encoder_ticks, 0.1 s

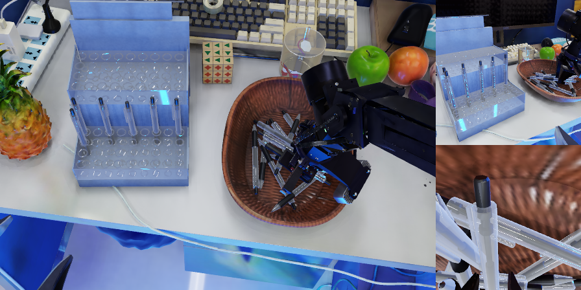R joints 16 110 75 -33 -5 140, 416 -171 38, 29 18 -94, -81 58 -14, 21. L joints -19 3 1 2 15 2, 216 185 185, 83 -55 -2, -55 -83 -1, 88. Camera -3 -1 724, 55 -5 -83, -4 -100 4
2226,3305,2904,1671,1989,3645,21,1834,2084,2060,2074,2222,2067,88

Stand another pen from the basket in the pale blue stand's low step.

2227,3305,2904,1672,1989,3645,0,1834,2084,2060,2074,2222,2067,88
